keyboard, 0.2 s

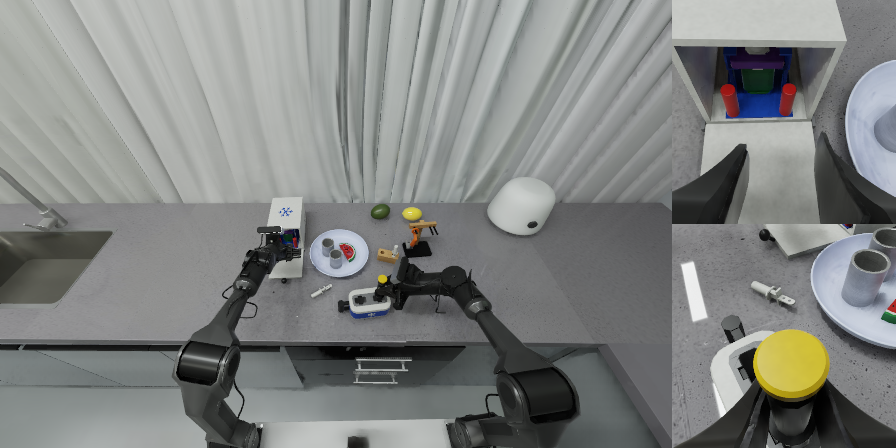R 120 695 396, -75 59 29, 37 1 93, 22. L -190 703 550, 7 68 73, 100 -3 -7, 37. Camera 822, -2 73 68, 100 2 0

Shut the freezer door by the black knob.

R> x22 L> a2 f6 s17 k3 q1 j1
